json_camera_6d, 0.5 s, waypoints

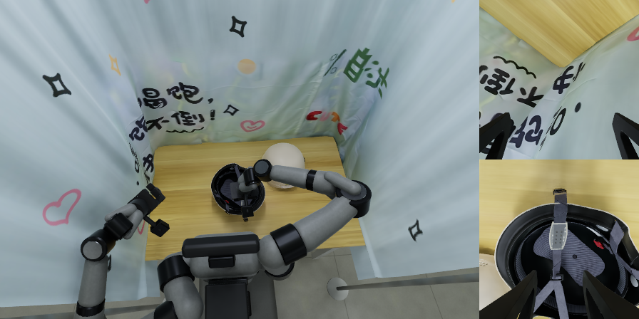R 18 156 1061, 2 47 88, -99 13 -5, 41. L -305 135 858, -5 -12 99, -73 68 5, 89. Camera 1221, -2 -47 -88
{"right": {"position": [0.018, 0.156, 1.061], "rotation": [0.136, 0.872, -0.470, -0.991, 0.128, -0.049], "gripper": 0.041}, "left": {"position": [-0.305, 0.135, 0.858], "rotation": [0.679, 0.725, 0.117, -0.732, 0.679, 0.047], "gripper": 0.089}}

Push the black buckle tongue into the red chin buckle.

{"right": {"position": [0.029, 0.177, 1.059], "rotation": [0.236, 0.858, -0.457, -0.972, 0.211, -0.106], "gripper": 0.041}, "left": {"position": [-0.305, 0.135, 0.858], "rotation": [0.679, 0.725, 0.117, -0.732, 0.679, 0.047], "gripper": 0.089}}
